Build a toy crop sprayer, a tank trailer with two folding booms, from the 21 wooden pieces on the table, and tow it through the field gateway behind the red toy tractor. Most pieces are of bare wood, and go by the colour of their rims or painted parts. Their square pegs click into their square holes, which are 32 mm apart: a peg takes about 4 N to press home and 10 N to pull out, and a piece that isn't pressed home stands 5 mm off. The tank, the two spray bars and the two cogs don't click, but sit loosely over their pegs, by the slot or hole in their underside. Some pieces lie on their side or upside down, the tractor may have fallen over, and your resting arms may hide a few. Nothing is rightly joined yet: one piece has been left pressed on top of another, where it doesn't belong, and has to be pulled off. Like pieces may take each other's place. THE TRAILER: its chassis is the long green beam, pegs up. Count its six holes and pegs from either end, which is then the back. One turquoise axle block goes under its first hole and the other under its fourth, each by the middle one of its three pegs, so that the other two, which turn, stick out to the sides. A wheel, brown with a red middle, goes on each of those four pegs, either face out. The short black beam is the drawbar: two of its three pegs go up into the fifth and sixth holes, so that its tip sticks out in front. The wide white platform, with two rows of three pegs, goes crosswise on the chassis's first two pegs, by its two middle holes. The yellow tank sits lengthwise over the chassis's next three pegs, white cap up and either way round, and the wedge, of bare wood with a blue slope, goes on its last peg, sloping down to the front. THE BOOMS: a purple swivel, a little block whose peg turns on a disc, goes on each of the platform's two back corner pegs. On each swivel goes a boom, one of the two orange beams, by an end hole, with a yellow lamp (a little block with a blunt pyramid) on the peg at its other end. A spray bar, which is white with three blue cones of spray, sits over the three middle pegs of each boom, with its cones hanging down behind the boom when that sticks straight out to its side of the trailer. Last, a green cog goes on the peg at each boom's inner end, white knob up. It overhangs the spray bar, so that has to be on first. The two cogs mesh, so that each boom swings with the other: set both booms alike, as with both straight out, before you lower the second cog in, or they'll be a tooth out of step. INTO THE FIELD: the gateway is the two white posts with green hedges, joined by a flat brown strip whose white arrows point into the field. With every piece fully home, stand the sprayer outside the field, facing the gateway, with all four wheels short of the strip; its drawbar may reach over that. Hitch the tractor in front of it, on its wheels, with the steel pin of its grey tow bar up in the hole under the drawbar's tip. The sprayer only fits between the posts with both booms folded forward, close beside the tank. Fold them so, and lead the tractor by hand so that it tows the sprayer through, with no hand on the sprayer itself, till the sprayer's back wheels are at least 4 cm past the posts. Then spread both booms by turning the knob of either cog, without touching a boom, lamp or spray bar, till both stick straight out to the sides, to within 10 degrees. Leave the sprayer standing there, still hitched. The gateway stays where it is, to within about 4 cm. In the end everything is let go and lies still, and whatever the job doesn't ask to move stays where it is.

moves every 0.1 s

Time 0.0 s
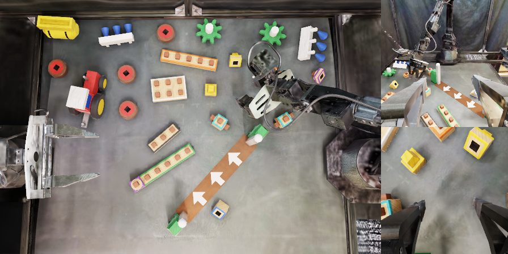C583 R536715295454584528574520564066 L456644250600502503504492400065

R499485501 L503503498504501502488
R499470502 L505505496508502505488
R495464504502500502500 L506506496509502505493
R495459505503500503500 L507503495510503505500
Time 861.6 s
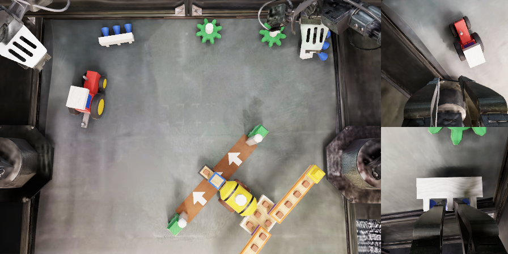C583 R585705331530595497518498598008 L418661303499600500584501446027

R472437492507500501493
R469436485507500500493
R471438481507501500493
R473442475507502501493
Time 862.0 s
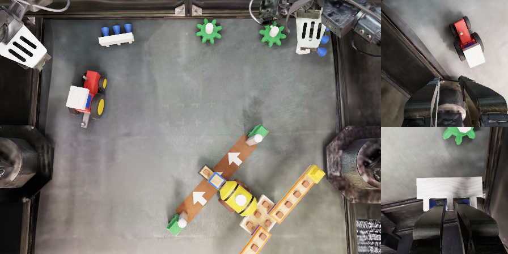C583 R575686326531595503520491598008 L418661303499600500584501446027

R472445470508502502493
R472460467509502502493
R473475465509502502493
R475484466508502501493
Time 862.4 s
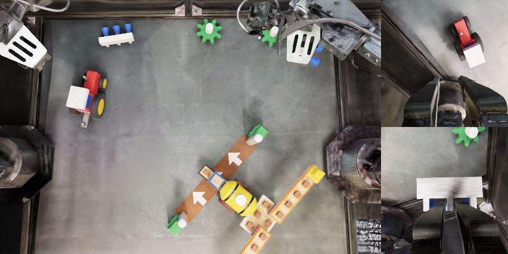C583 R566674315530595511524482595008 L418661303499600500584501446027

R485491477505500501493
R487494475505500501493
R486495470507502502493
R481495464508502503493
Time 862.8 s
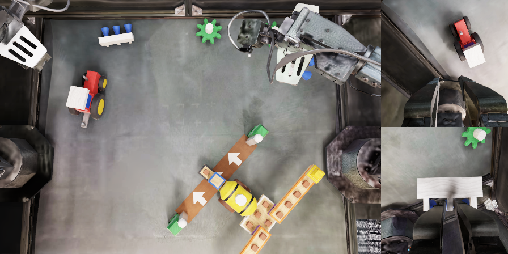C583 R560672305530594516527475593008 L418661303499600500584501446027

R486497474505500502493
R488497474506500503493
R490497470507503503493
R485497462509502504493
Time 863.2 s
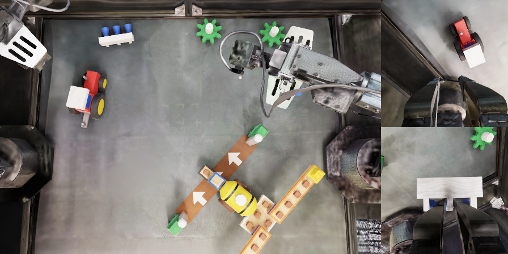C583 R555672295527593523531469590008 L418661303499600500584501446027

R489497472506500503493
R493497473506500504493
R494497470507502506493
R492497461508502507493
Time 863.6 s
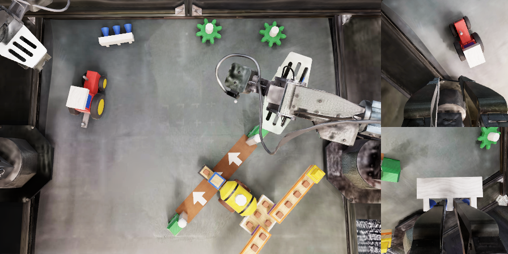C583 R552671284523593530535464586008 L418661303499600500584501446027

R493498472505500505493
R496499472505500505493
R500500469506503507493
R498498460507502509493
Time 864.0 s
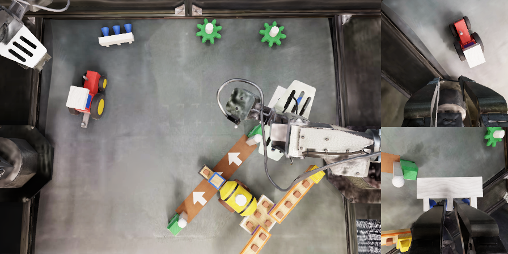C583 R551671273517592536541461582008 L418661303499600500584501446027

R497499471504500506493
R501500473504500507493
R504500470505502509493
R504500461506501511493
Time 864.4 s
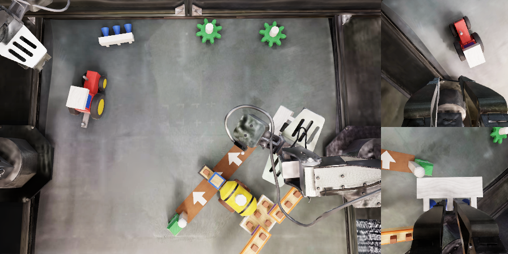C583 R551671262509591540547460579008 L418661303499600500584501446027

R502500472504500508493
R505501474503501509493
R508501472503503511493
R510502463503501513493
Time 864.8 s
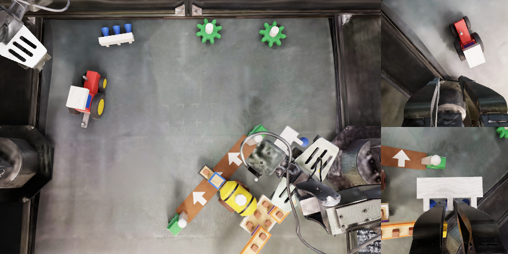C583 R552671253501590543554463576008 L418661303499600500584501446027

R513503461502500514493
R516503463501501515493
R515503469501501514493
R516505469499501514493
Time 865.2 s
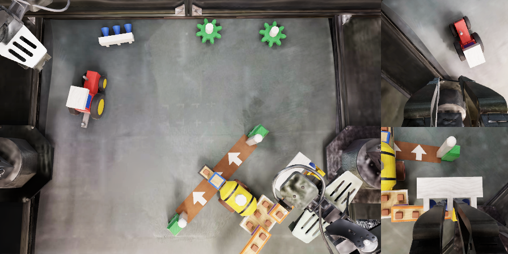C583 R558673238484589544563475574008 L418661303499600500584501446027

R519506470498501515493
R516506475498500512493
R516511478497499512493
R515514482497500512493
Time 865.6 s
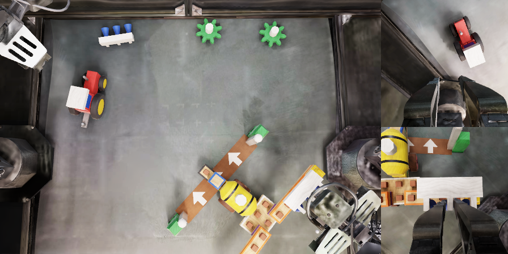C583 R563675229472587540567488573008 L418661303499600500584501446027

R515516482497500510493
R510511489498499507493
R504513496500499504493
R501515500
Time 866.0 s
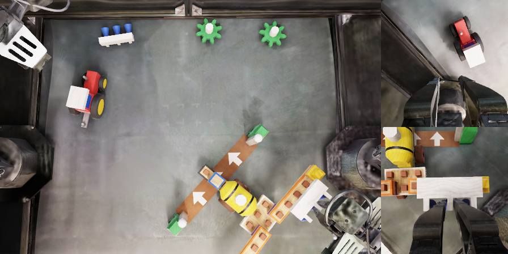C583 R567680224463586536568499573008 L418661303499600500584501446027

R500515501
R500514500
R500512501
R500512501
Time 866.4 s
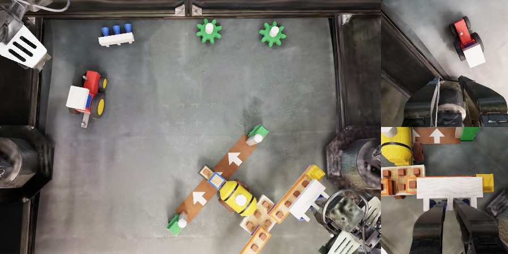C583 R568683224463586536568499573008 L418661303499600500584501446027

R500511501
R500511500
R501509501
R500507501
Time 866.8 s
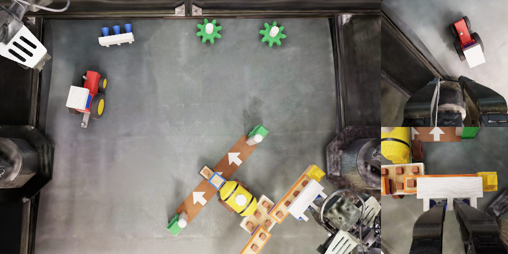C583 R568686224463586536568499573008 L418661303499600500584501446027

R499504502
R499503502
R500503502
R500503502
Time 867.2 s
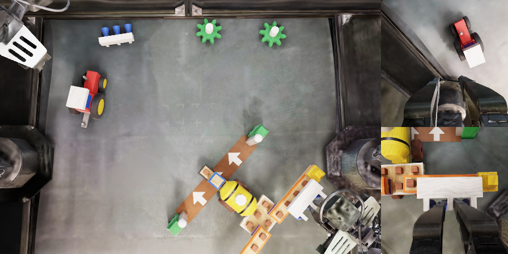C583 R568686224463586536568499573008 L418661303499600500584501446027

R500502501
hold
hold
R500502501
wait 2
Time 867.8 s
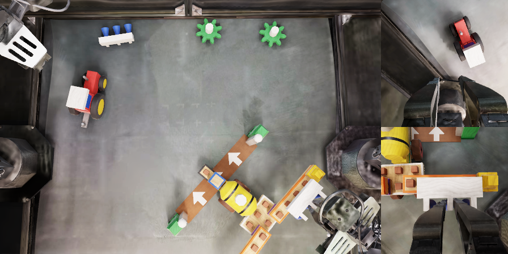C583 R568687224463585537568498573008 L418661303499600501584501446027

hold
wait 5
R498500503499500501493
R496499504
R495498505498501501493
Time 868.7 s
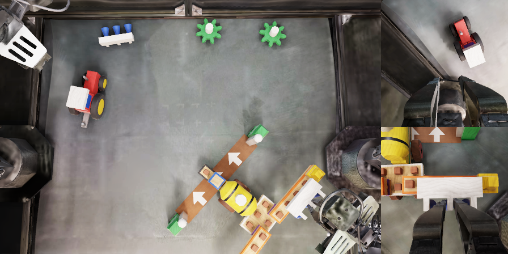C583 R567687224462585536568499574008 L418661303499600501584501446027

R496502506
R496505505500501500493
R497505503
R498503501
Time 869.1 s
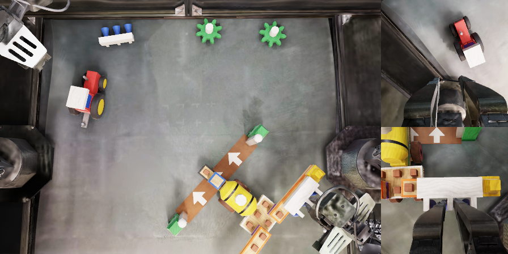C583 R566688225462585536568499573008 L418661303499600501584501446027

R499501501
R499500502
R499500502
R499500502
R499500502
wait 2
R498499501
R498499501
hold
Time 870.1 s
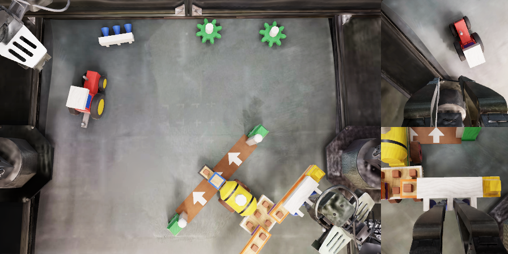C583 R566689225462585536568499573008 L418661303499600501584501446027

hold
hold
R498499500500501499493
R498499498499501499493
R498500499
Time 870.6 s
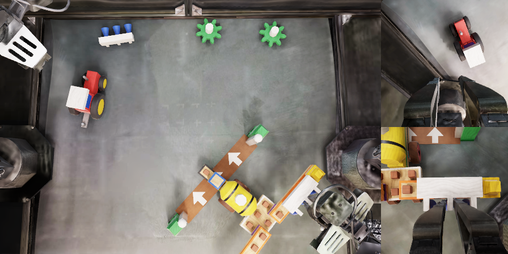C583 R566689226463585537569498573008 L418661303499600501584501446027

R499502500
R499503499499501500493
R500504499
R501504501
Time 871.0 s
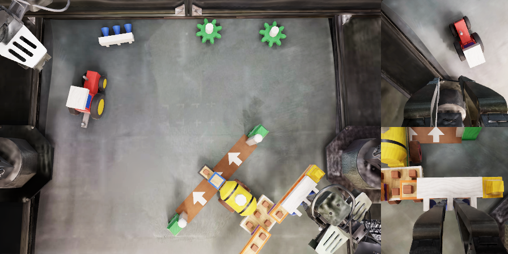C583 R566690226463585537568498573008 L418661303499600501584501446027

hold
hold
hold
hold
hold
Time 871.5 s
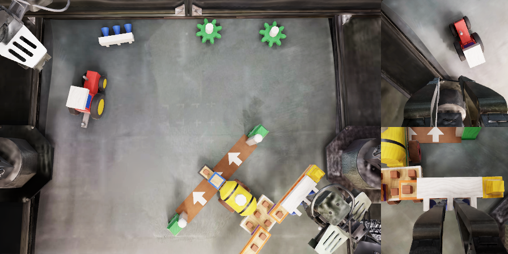C583 R566690226463585537569498573008 L418661303499600501584501446027

hold
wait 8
R500501500501499501493
R501504499501498501493
R501505499
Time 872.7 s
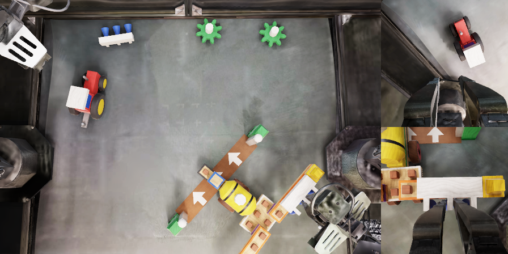C583 R566691226463585537569499572008 L418661303499600500584501446027

R502508499500498499493
R502506499
R502504499
R502502499
R502502499
R502502499
R501502499
R502503499
R502503499
R501502498
R502502499
R502502499
R502503499
R502503499
R502503499
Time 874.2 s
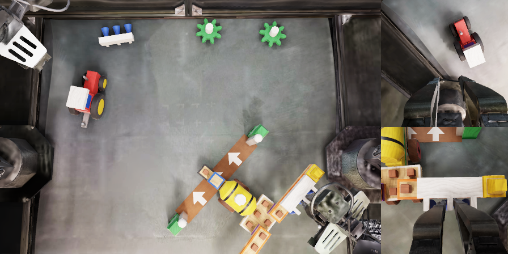C583 R566692226462585536569499573008 L418661303499600500584501446027

R501501500500500499493 L509506511501506501511
R499499500500500500493 L517512521502512502511
L516508520503510501507
R500501500500500500516 L518510520503511500500
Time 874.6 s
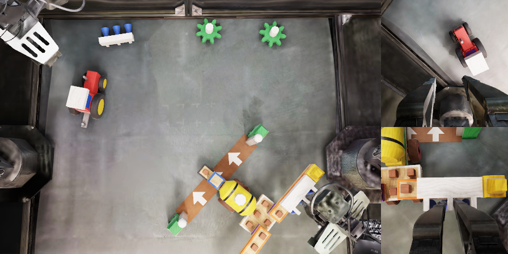C583 R566692226462585536569500573008 L422665308497600501579503439037

R500500500500500500516 L521513524504514500500
R500500500500500500512 L521513523504514500500
R505488494 L524515523504514500500
R508474488 L525516524504515500500
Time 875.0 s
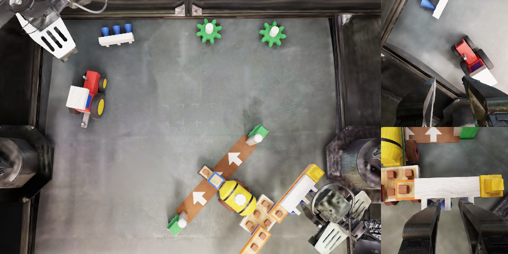C583 R566692227463585537569499572022 L429671314496600504568505427038

R508470484499498501500 L522515521504514500500
R505464488 L522514519504513500500
R501459491 L522514520504513500500
R499455494 L523516520504514501500
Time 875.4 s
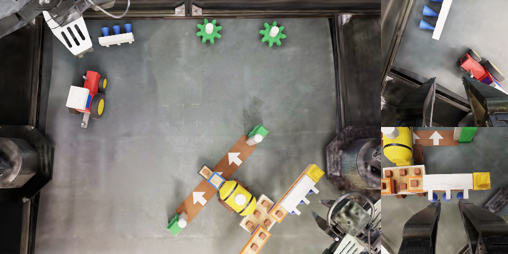C583 R568680223463585537569499572022 L436678321496600507555508417038

R499468494 L517510513503510500500
R501470496 L519512514503511500500
R502467497 L522516518504514500500
R502467498 L523516517504514500500
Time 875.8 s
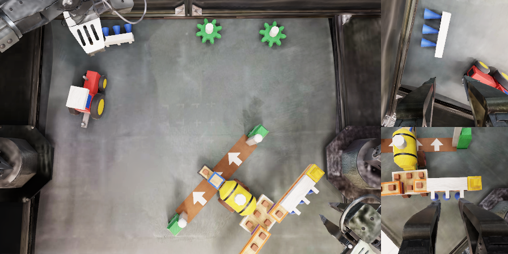C583 R568668223463585537569499572022 L443686326496599510541511409038

R501479496 L523517515503514500500
R500489497 L523516514503513500500
R500495496 L521515514503512500500
R500496496 L518509511504510499500
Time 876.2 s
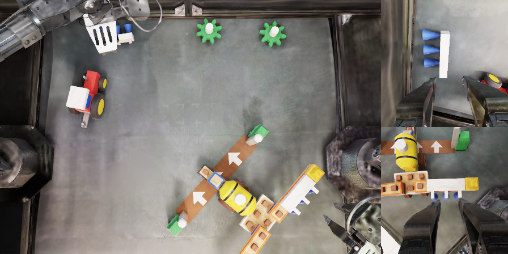C583 R569666223463585537569499572022 L450694329496599512526513404038

R500495495 L513507508503507499500
R500495495 L509507506502505499500
R499495496 L507505505502504499500
R499496496 L507503505502503499500
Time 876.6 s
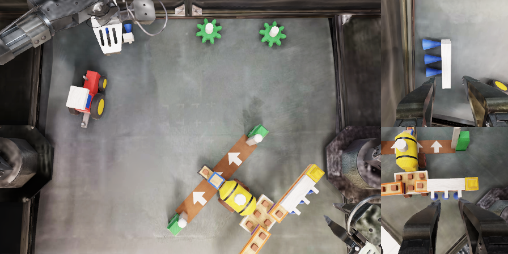C583 R569666223463585537569499572022 L452698331496599513521513403038

R499496496 L507503503502503499500
R499495496 L506503502502503499500
R499495496 L506502502502503499500
R499496496 L505503502502503500500
